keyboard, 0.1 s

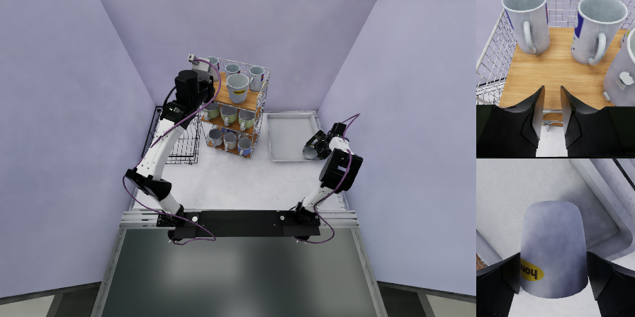R 430 877 564, -1 85 53, 69 38 -61, 83. L -119 492 622, 28 18 94, 96 3 -29, 21. Camera 956, -1 87 50, 100 1 0

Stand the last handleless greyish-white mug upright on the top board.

R> a11 r6 s1 k1 j2 x41 L> d5 f1 s12 e2 j1
